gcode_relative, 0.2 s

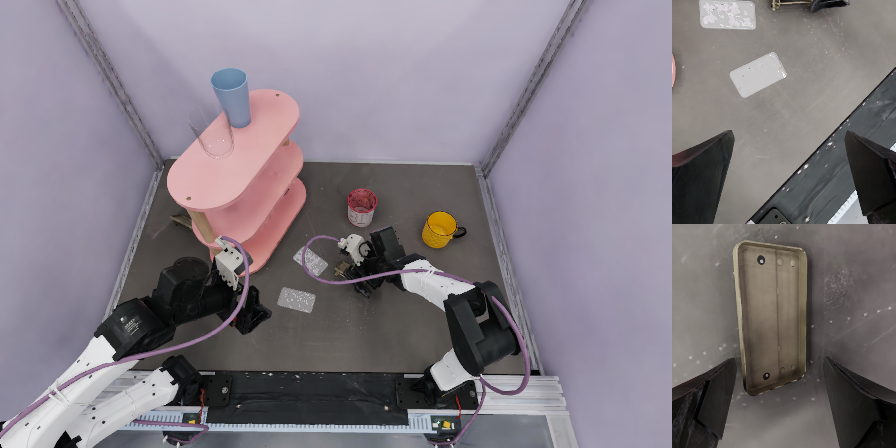R 297 -131 25, 31 48 -82, 84 -54 0, 70. L 156 129 226, 49 -65 -58, -66 -71 25, 88. Camera -108 -36 973, 53 -1 -85, 1 -100 2

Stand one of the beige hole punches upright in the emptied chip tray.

T1 G91 G1 X0.2 Y0.2 Z-0.4 A0.0 B0.0 C0.0 S69.9
